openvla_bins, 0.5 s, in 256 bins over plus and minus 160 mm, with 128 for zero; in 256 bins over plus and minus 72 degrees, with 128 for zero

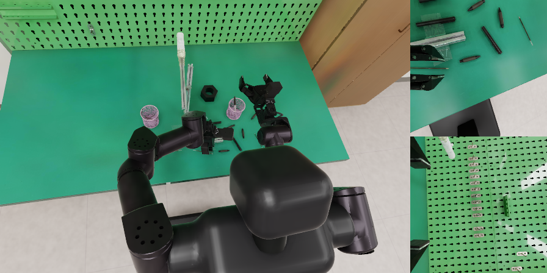R 213 -283 1077, -22 -91 35, 95 -12 28, 112. L 28 56 1178, 23 46 86, -16 89 -43, 23. Camera 1154, 11 -42 -90

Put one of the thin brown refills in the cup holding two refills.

128 128 128 128 128 128 255 128 135 144 129 128 127 55
